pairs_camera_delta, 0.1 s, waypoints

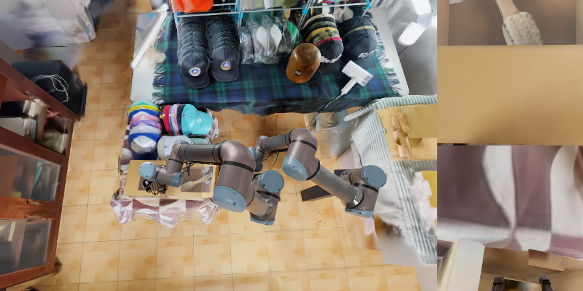R -61 188 1432, -82 48 30, 40 87 -28, 33. L -297 208 1364, 8 31 95, -5 95 -31, 87. Camera 1456, 0 -31 -95

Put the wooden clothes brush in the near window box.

R: position x=-5 y=+2 z=-1 rotation rx=-0.1 ry=-0.4 rz=+0.1 grip=-33 | L: position x=+0 y=+0 z=+0 rotation rx=+0.1 ry=-0.1 rz=-0.2 grip=+1
